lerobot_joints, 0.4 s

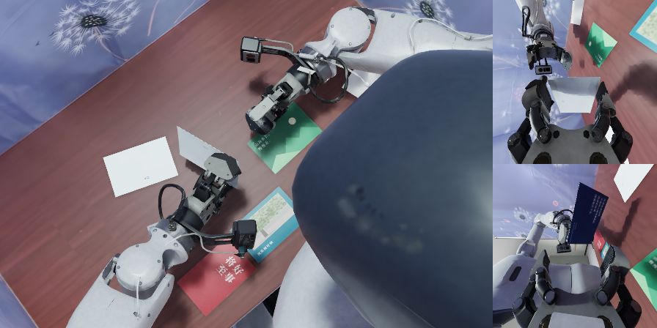R joints -60 -44 42 -82 43 -21 62, 344 -69 164, -1 100 -6, 7 -6 -100, 102. L joints 21 -36 20 -108 119 13 12, 304 24 142, 18 -92 -36, -26 31 -92, 84. Camera 171 98 1064, 13 -12 -98, -67 -74 0
{"right_j1.pos": -59.8, "right_j2.pos": -43.7, "right_j3.pos": 41.5, "right_j4.pos": -82.2, "right_j5.pos": 43.2, "right_j6.pos": -21.3, "right_j7.pos": 62.2, "right_grip.pos": 84, "left_j1.pos": 21.2, "left_j2.pos": -35.5, "left_j3.pos": 20.0, "left_j4.pos": -107.6, "left_j5.pos": 119.2, "left_j6.pos": 13.4, "left_j7.pos": 12.2, "left_grip.pos": 70}

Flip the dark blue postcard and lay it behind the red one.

{"right_j1.pos": -60.3, "right_j2.pos": -46.3, "right_j3.pos": 42.9, "right_j4.pos": -81.1, "right_j5.pos": 43.4, "right_j6.pos": -19.6, "right_j7.pos": 63.0, "right_grip.pos": 85, "left_j1.pos": 23.5, "left_j2.pos": -38.2, "left_j3.pos": 19.2, "left_j4.pos": -102.3, "left_j5.pos": 122.5, "left_j6.pos": 24.1, "left_j7.pos": 17.6, "left_grip.pos": 64}
